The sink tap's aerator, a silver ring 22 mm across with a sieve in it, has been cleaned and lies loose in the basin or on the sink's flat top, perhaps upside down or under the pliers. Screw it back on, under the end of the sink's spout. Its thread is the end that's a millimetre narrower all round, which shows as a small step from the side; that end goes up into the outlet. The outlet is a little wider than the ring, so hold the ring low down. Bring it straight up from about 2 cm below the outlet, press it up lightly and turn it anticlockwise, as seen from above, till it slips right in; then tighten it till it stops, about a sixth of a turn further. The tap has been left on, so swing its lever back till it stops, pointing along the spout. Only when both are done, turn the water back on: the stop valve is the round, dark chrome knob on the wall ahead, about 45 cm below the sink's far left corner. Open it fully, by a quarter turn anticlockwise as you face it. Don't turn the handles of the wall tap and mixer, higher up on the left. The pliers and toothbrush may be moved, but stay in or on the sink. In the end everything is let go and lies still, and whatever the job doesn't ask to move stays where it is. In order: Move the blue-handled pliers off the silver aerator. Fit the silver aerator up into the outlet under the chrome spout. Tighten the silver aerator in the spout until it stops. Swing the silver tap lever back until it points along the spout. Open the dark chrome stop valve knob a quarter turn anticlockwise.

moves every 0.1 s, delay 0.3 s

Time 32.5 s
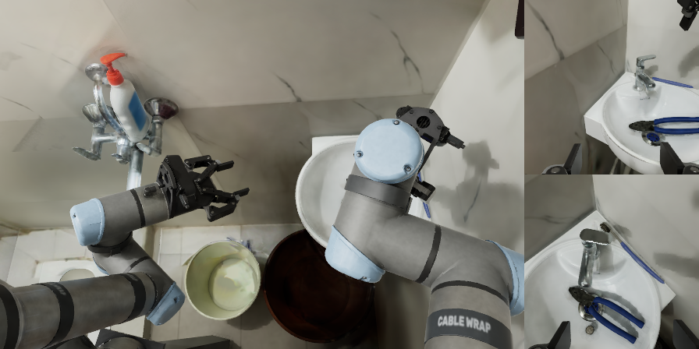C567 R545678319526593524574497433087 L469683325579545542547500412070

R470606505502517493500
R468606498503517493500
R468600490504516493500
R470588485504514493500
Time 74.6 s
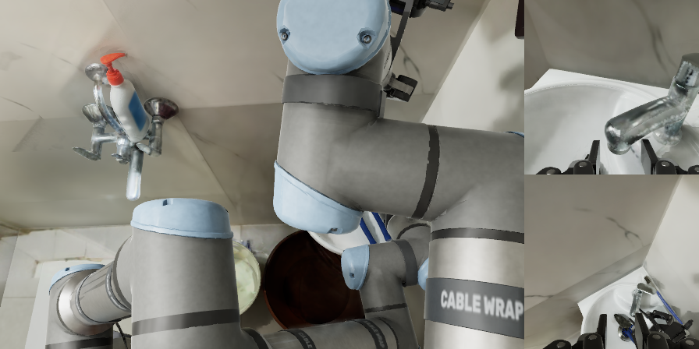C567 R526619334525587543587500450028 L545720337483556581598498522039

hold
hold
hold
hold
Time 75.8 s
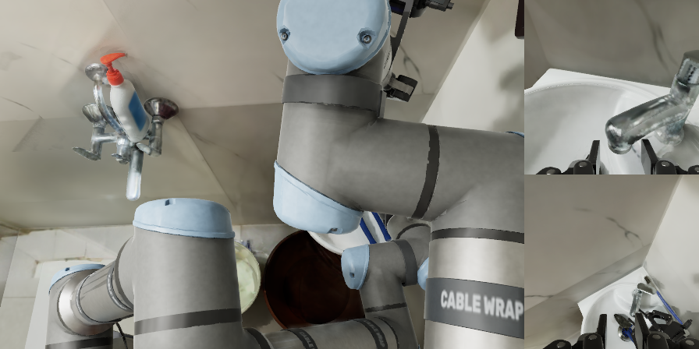C567 R526619334525587543587500450028 L544721337483556581598499522039

L498505501505522502500
L498505501506525503500
L498505500505521502500
L498503500505523502500
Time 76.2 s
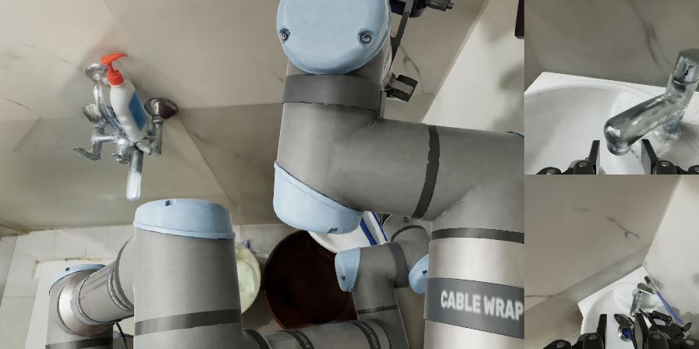C567 R526619334525587543587500450028 L545721337489554583599499514039

L498502500505525502500
L498502500504528501500
L497502500503530501500
L497501500502532501500
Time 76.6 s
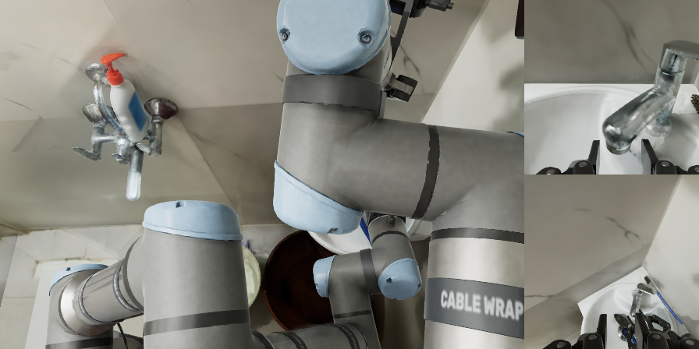C567 R526619334525587543587500450028 L545722338504551586600500495039

L498501499502532500500
L498500499502533500500
L499500499501533500500
L499500499501533500500
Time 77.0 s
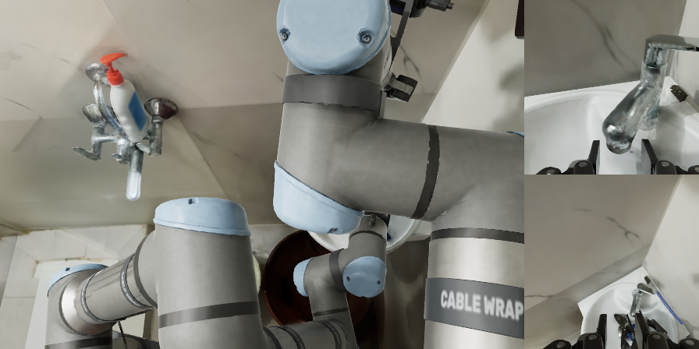C567 R526619334525587543587500450028 L545723338525549584596501471039

L499500499501533500500
L499500499501533500500
L499500499501533500500
L498500499501533500500
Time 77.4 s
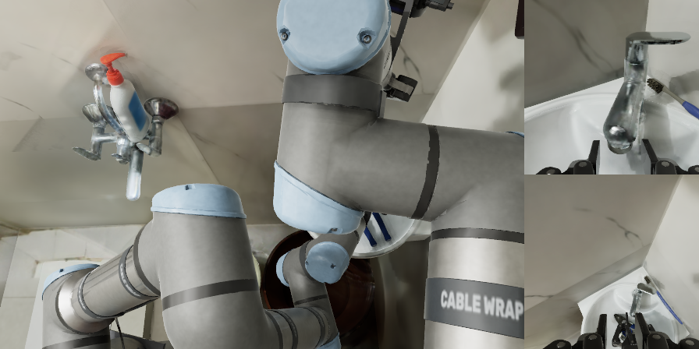C567 R526619334525587543587500450028 L545723338547549574584501446039

L498500498501532500500
L498501498500532500500
L498501498500532500500
L499501499500532500500
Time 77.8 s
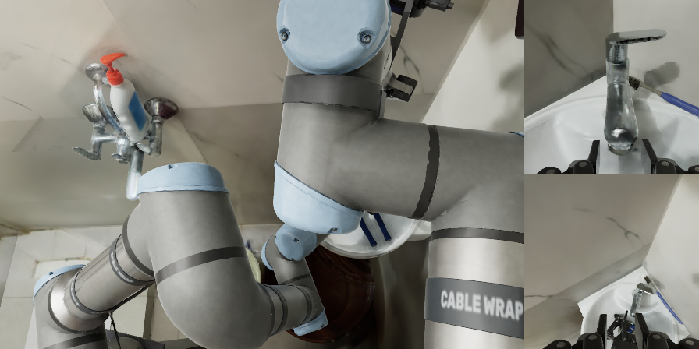C567 R526619334525587543587500450028 L545723338565548559567501426039

L499500499500533500500
L499501499500533500500
L499501499500533500500
L499500499500525500500
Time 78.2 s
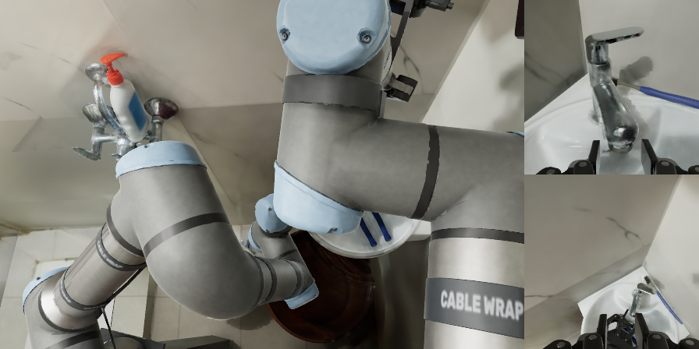C567 R526619334525587543587500450028 L545723338578548540545501411039

L498500499500517500500
L498500499500509500500
L499501499500505500500
hold
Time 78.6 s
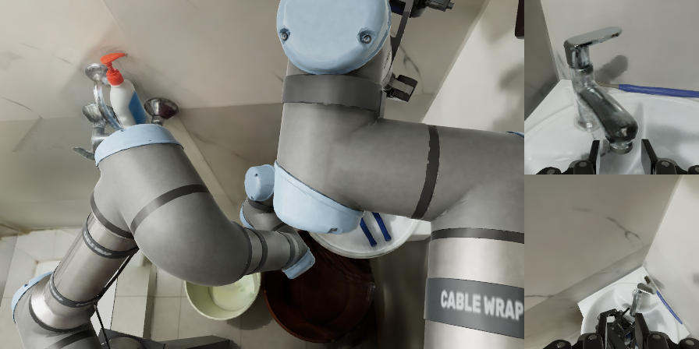C567 R526619334525587543587500450028 L545723338586548518520501402039

hold
hold
hold
hold
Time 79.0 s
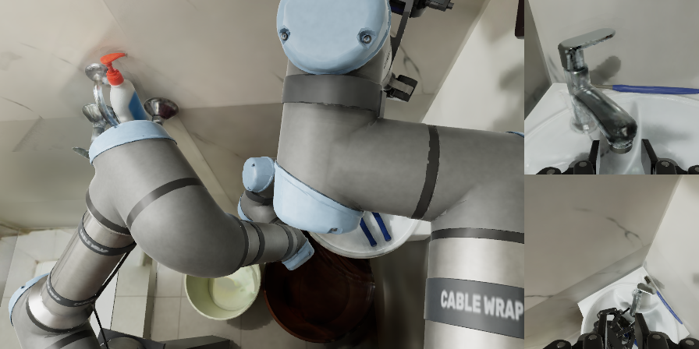C567 R526619334525587543587500450028 L544722337587548513514502401039

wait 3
L500500501499499500490
L501500500498499500491
L501500500498499500486
L501500500498499500486
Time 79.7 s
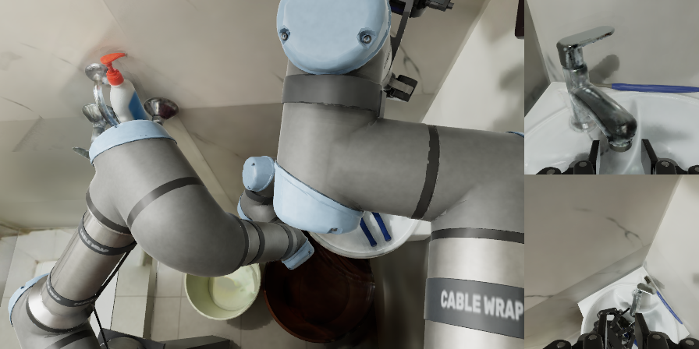C567 R526619334525587543587500450028 L544723337587548513514501401039

L501499500499499500491
L501499500500499500492
L501499500500500500494
L500499500500500500495
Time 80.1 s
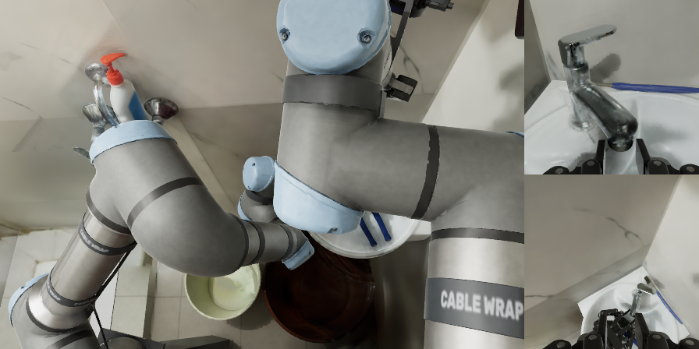C567 R526619334525587543587500450028 L544723337586549513515500401028

L500499500500500500478
L500499500500500500478
L500499500500492500480
L500499500500484500480
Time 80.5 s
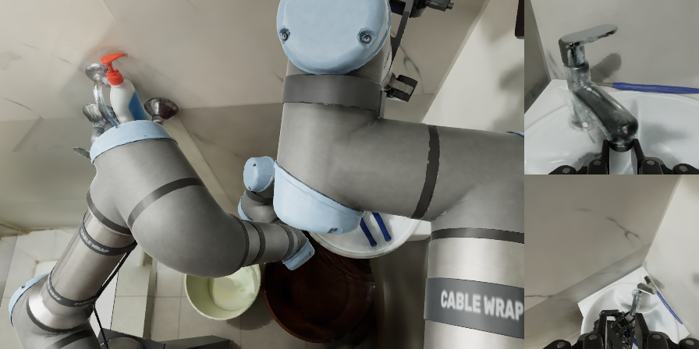C567 R526619334525587543587500450028 L545723337586549513515499401021

L500499500500476500480
L499499500500471500490
L499499500501469500490
L499499500501468500490
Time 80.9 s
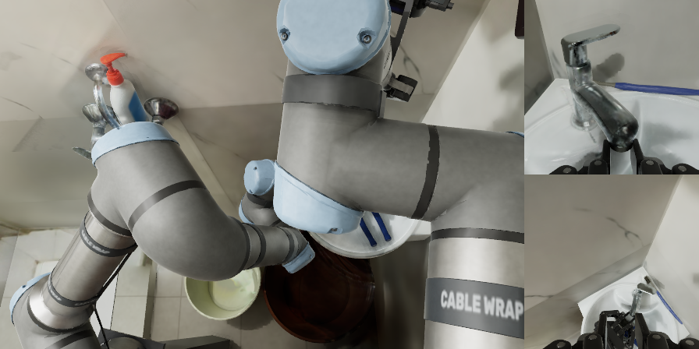C567 R526619334525587543587500450028 L545723337585549518521499402021

L499499500501467499490
L498499500500467499490
L498499500500466499490
L498499500500466499490
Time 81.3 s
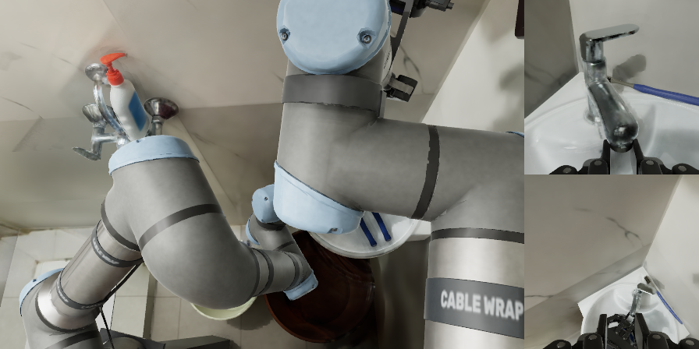C567 R526619334525587543587500450028 L545723338578549538544500410021

L498499500500466500490
L498499500501467500490
L498499500501467500490
L498499500501467500490
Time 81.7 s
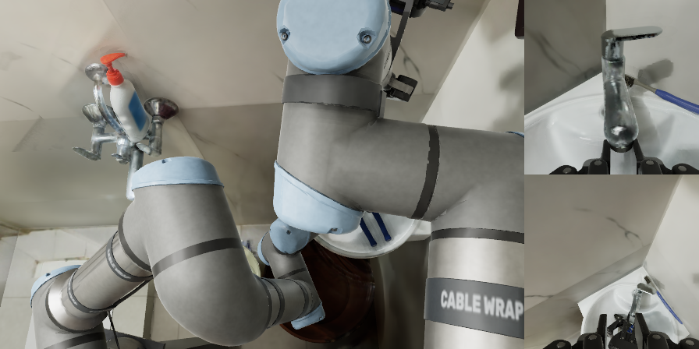C567 R526619334525587543587500450028 L545723338565549558567499426021

L499499500501467500490
L498499500501466500490
L498499500501466500490
L499499500501466500490
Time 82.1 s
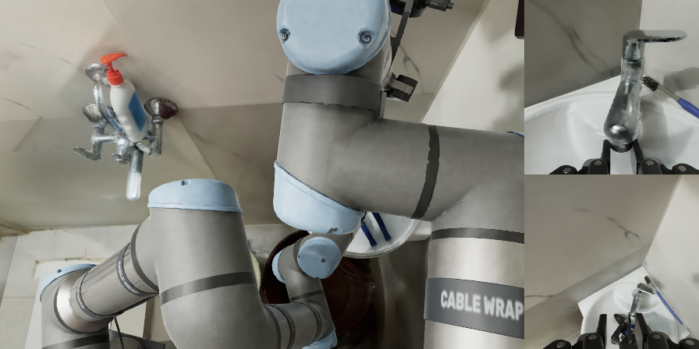C567 R526619334525587543587500450028 L544723338546549574585500447021

L499499500501475500490
L499498500501483500490
L500498500501491500490
L500497501501495500490
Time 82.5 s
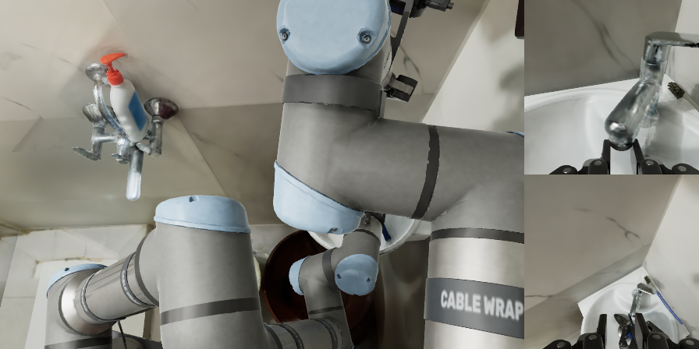C567 R526619334525587543587500450028 L544723338523549584596500473020

L500497501
L500497501
L499497502501499499483
L500496502501500499486
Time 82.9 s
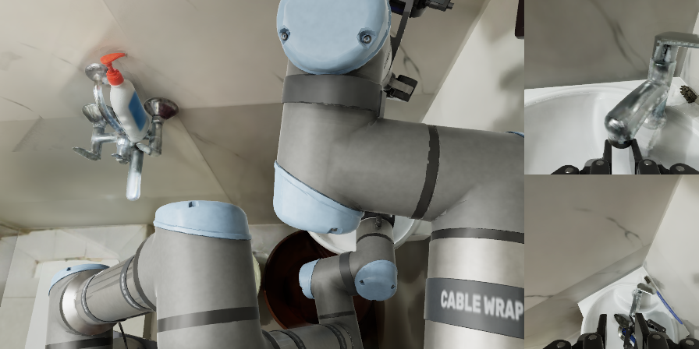C567 R526619334525587543587500450028 L544724337514549586599500484017

L500495502501500499490
L500495503501500499493
L500495503
L500495503
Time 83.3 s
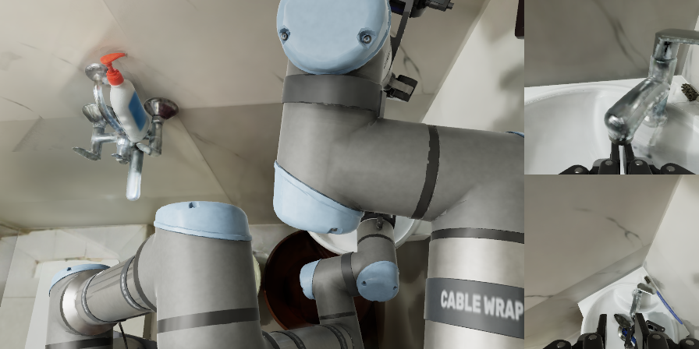C567 R526619334525587543587500450028 L544724337513550586599501484003

L500495503
L500495503
L500497503
L500500503
L500502503
L500503503
L500503503
L500503502501502499500
L499503502500505500522
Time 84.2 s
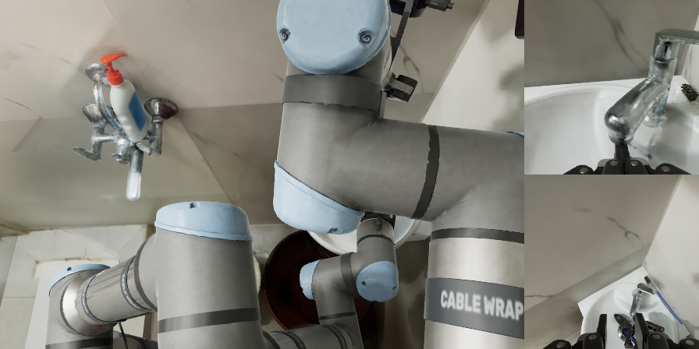C567 R526619334525587543587500450028 L544724337514549586599501484000

L499503501500508500522
L499502501500513500539
L499501501500517500539
L499501501500523500525
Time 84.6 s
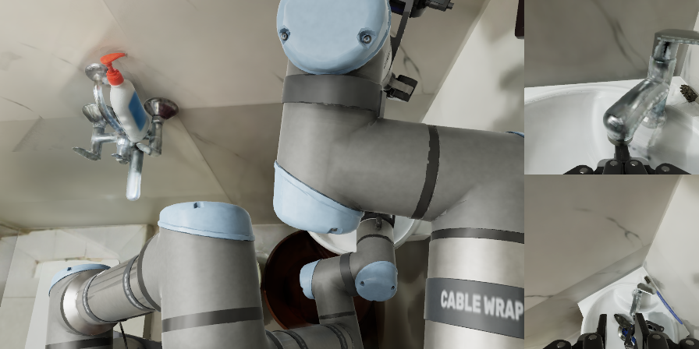C567 R526619334525587543587500450028 L544724337515549586599500483001

L499502500500527501517
L499501499500531501500
L499500499501533501500
L499499499501534500500
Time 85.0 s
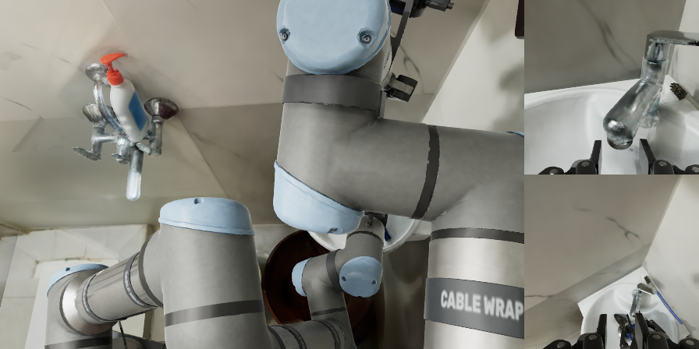C567 R526619334525587543587500450028 L545724338526549583596499471038

L499498499501534500500
L499497499501534500500
L499497498501534500500
L498498498501534500500
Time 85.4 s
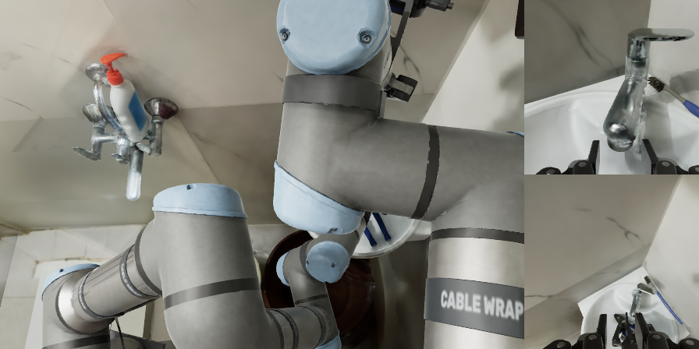C567 R526619334525587543587500450028 L545724338546549574585499447040

L498498498501534500500
L498499498501534500500
L498500498501534500500
L499500498501533500500
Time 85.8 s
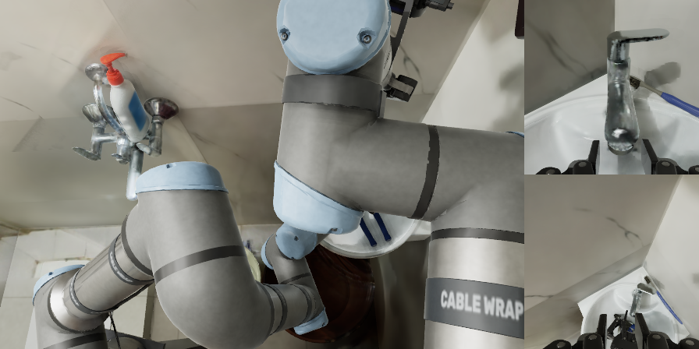C567 R526619334525587543587500450028 L545723338565549558567499426040

L499501498501532500500
L499501498501530500500
L498502498500529500500
L498502499500521500500
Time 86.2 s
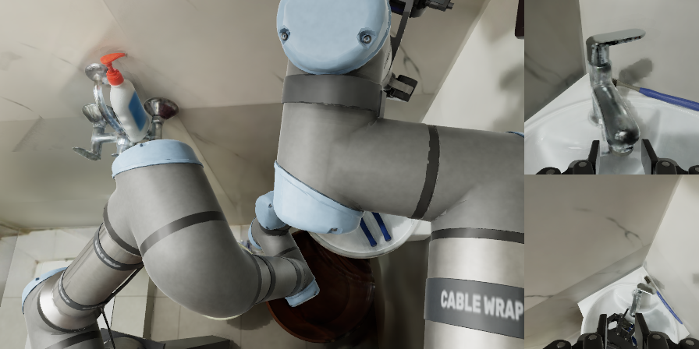C567 R526619334525587543587500450028 L545722338578549538544499410040

L498502499500515500500
L498502499500508499500
L499502499500504500500
L499502499
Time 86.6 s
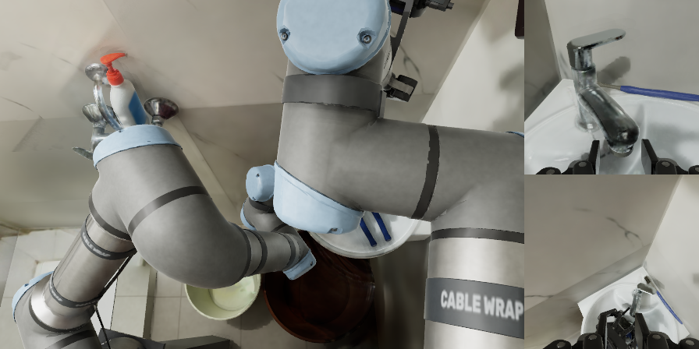C567 R526619334525587543587500450028 L545722338585549520523499403040

L499503499
L499503499
L499502499
hold
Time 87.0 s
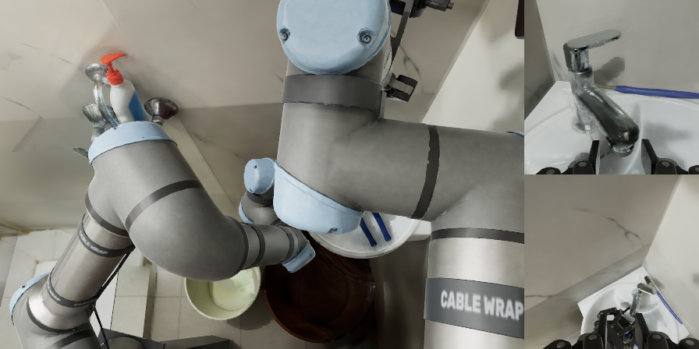C567 R526619334525587543587500450028 L545722338586549516518499402040

hold
hold
hold
L500500500500501500490
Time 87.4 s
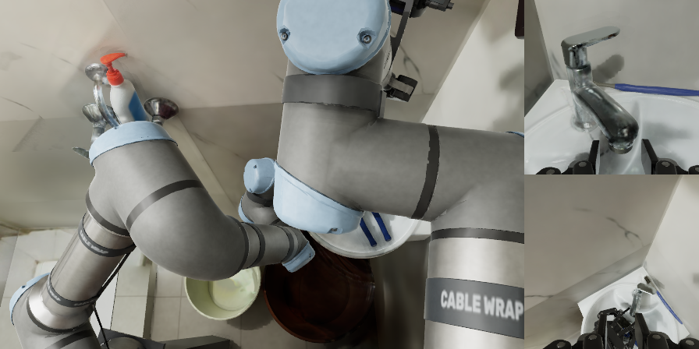C567 R526619334525587543587500450028 L545723338586549515518499402040

L501500501500501500490
L501500501500501500485
L501500501500501500485
L501499501500500500491
L501499500500500500492
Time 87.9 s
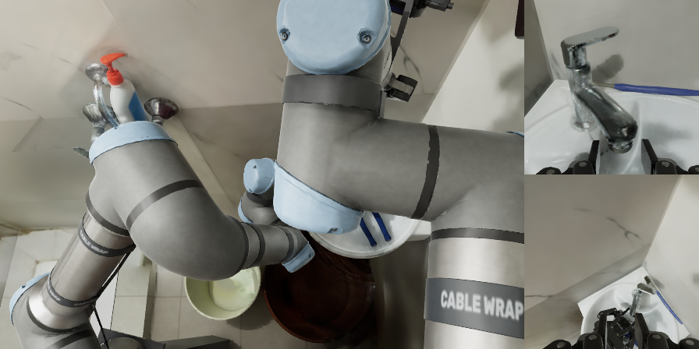C567 R526619334525587543587500450028 L544723337586549515517499402035

L500500500500499500494
L500499500500499500495
L500499500500499499478
L500499500500499499478
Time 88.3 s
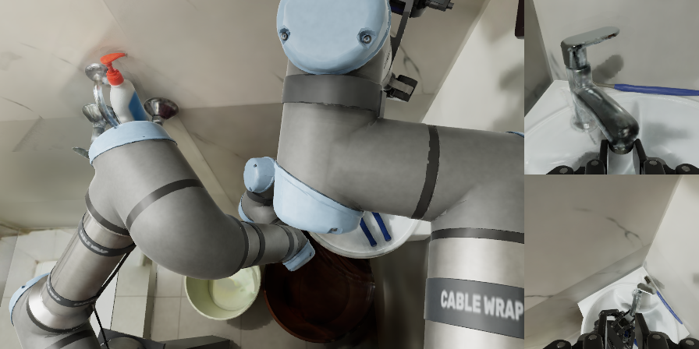C567 R526619334525587543587500450028 L545723338586549514517499401023

L500499500500494499479
L500499500501489500490
L499499500501483500490
L499499500500480500490
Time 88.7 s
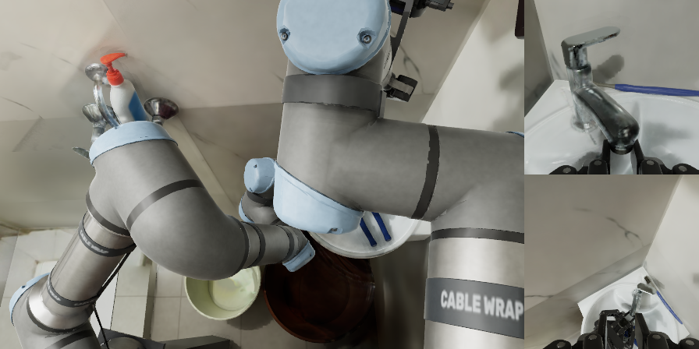C567 R526619334525587543587500450028 L545723338586549515518499402021

L499499500500478500490
L499499500500477500490
L499499500500477500490
L499499500500477500490
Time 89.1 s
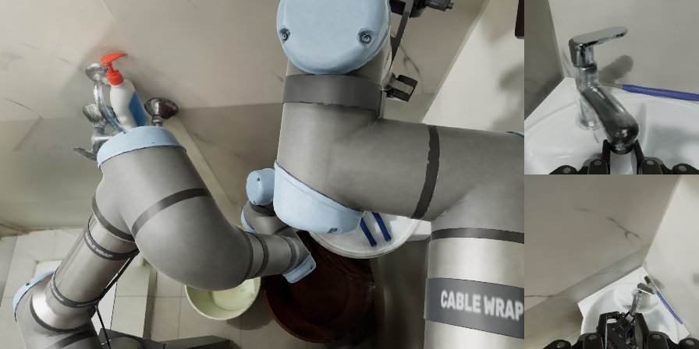C567 R526619334525587543587500450028 L545723338584549525529500404021

L499499500500477500490
L499499500500477500490
L499499500500476500490
L499499500500476500490
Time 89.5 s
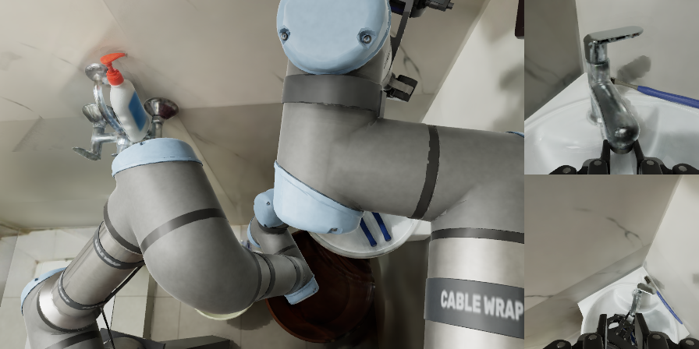C567 R526619334525587543587500450028 L545723338577549541547500412021

L499499500500482500490
L499498500500488500490
L499498500500493500490
L499498500500497500490
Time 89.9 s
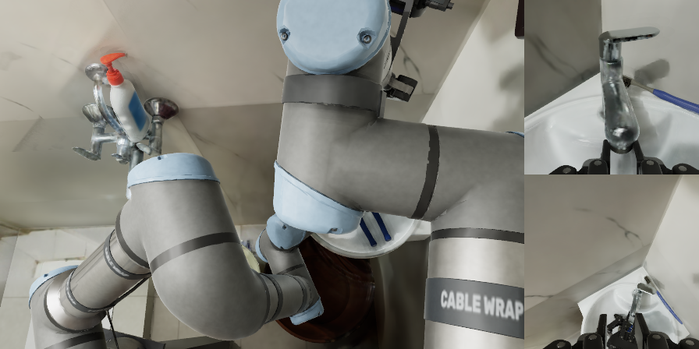C567 R526619334525587543587500450028 L545723338568549555563500423021

hold
hold
hold
hold
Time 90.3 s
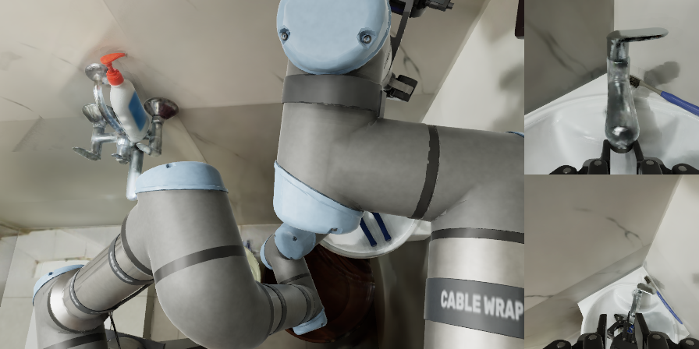C567 R526619334525587543587500450028 L544723338563549560569500428021

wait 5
L500498501500494500490
L500498501500489500490
L500498501500484500490
L500498501501481500490
L500498501501479500490
